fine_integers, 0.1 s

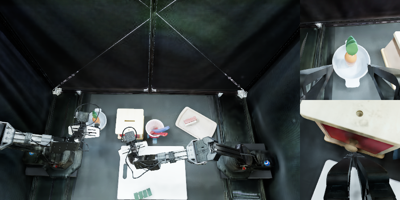R 92 104 56, 67 23 -71, 33 -94 1, 0. L 163 318 135, 71 -5 -70, -7 -100 0, 63. Camera -218 20 1235, 43 -2 -90, 1 -100 2
9191,10423,5604,-27586,-4692,-11412,0,16282,31828,13471,28751,-1102,11998,6313

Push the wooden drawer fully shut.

9429,10331,5486,-27618,-4614,-11456,0,16281,31839,13473,28750,-1098,11996,6320
